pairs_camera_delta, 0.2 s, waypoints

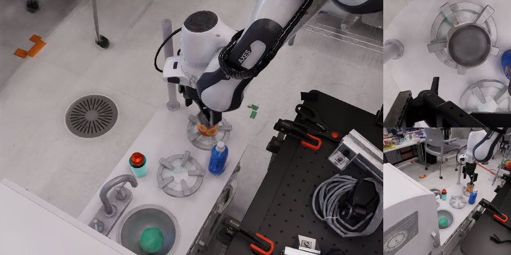R 21 -34 1123, 1 53 85, 62 66 -42, 85. Camera 1059, 0 -53 -85

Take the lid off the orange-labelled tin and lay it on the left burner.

position x=+15 y=-7 z=+17 rotation rx=+0.1 ry=-0.9 rz=-0.6
